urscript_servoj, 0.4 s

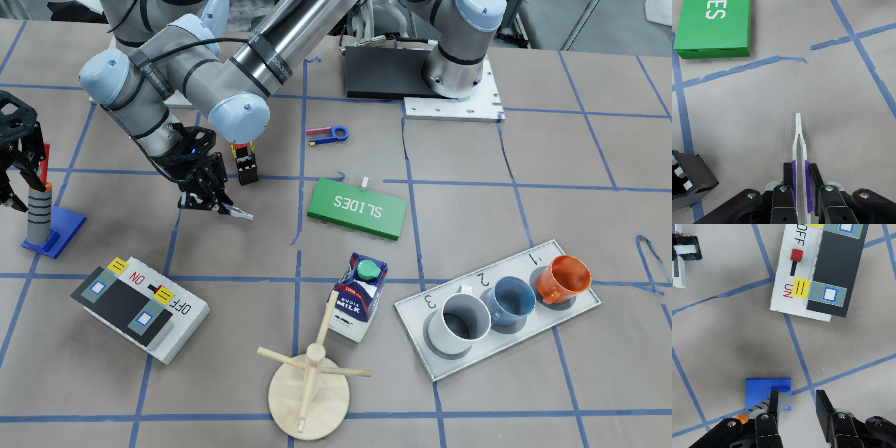R joints 74 -88 106 -112 -90 -87, 523 -389 228, 5 -2 -100, 94 -32 5, 35. L joints -139 -133 -76 -76 113 236, 418 -152 47, 13 42 -90, 95 -31 -1, 16. Camera 881 -1 772, -51 8 -86, 2 100 8
servoj([1.2832, -1.5355, 1.8414, -1.9472, -1.5652, -1.5262]) # right
rq_move(154) # right
servoj([-2.4236, -2.3232, -1.3185, -1.3223, 1.9709, 4.1236]) # left
rq_move(209) # left

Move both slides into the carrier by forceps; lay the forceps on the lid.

rq_move(155) # right
servoj([-2.2364, -2.1824, -1.3616, -1.4246, 1.5176, 3.7455]) # left
rq_move(255) # left
